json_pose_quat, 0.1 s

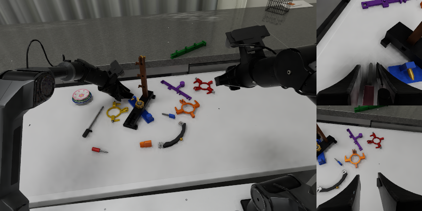R 248 -246 244, 69 10 -71, 17 -98 2, 23. L 499 51 16, 26 -68 -69, -93 -37 1, 24. Camera -172 -31 582, 72 -4 -70, -9 -99 -4
{"right": {"position": [0.248, -0.246, 0.244], "rotation": [0.021, -0.922, -0.084, -0.378], "gripper": 0.023}, "left": {"position": [0.499, 0.051, 0.016], "rotation": [0.225, 0.760, -0.516, 0.324], "gripper": 0.024}}

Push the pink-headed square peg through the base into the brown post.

{"right": {"rotation": [0.021, -0.921, -0.085, -0.379]}, "left": {"position": [0.495, 0.061, 0.026], "rotation": [0.224, 0.759, -0.518, 0.324], "gripper": 0.026}}
